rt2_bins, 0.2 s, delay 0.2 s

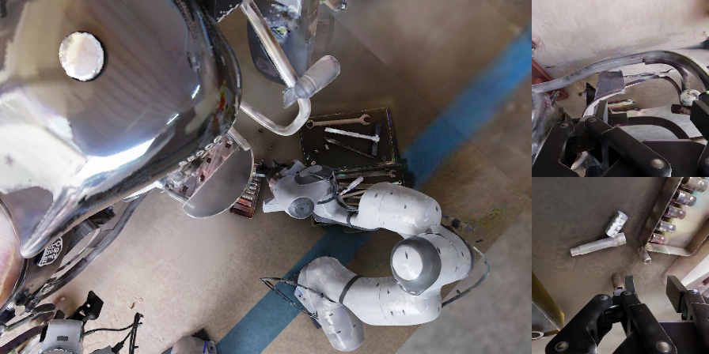R 452 -312 50, 53 -1 -85, 40 89 24, 41. L 348 323 367, 47 1 -88, -2 100 0, 89. Camera 314 -201 1399, 8 -6 -100, -50 -87 1

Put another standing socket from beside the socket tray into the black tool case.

0 128 128 128 128 129 129 137 128 128 128 128 128 128 1
